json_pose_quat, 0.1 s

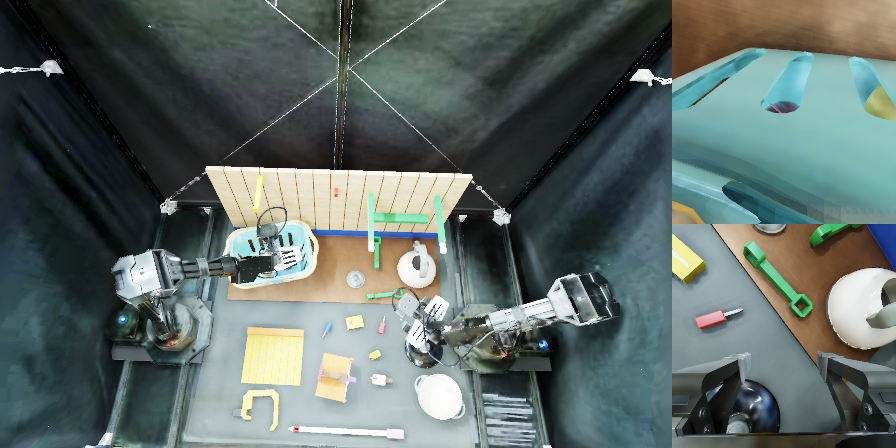R 56 -242 78, 46 23 -86, 76 -59 25, 64. L 223 157 47, 42 -13 -90, -22 95 -24, 38. Camera -216 12 1228, 44 -1 -90, 2 -100 2
{"right": {"position": [0.056, -0.242, 0.078], "rotation": [0.008, 0.852, 0.450, 0.266], "gripper": 0.064}, "left": {"position": [0.223, 0.157, 0.047], "rotation": [0.206, -0.132, 0.965, -0.094], "gripper": 0.038}}

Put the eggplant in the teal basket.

{"right": {"rotation": [0.009, 0.853, 0.449, 0.266]}, "left": {"position": [0.226, 0.156, 0.047], "rotation": [0.206, -0.133, 0.965, -0.095], "gripper": 0.057}}
